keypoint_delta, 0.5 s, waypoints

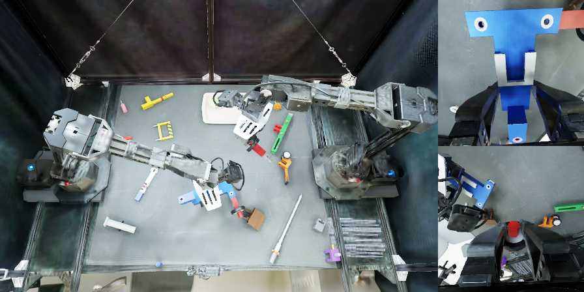R 99 737 353, -12 98 -15, 57 19 80, 16. L -37 891 230, 0 100 0, 36 0 -93, 44. Camera 974, 1 91 42, 100 -2 0

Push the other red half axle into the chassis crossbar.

R466537515528505510514497482 L500500500484500541516500459
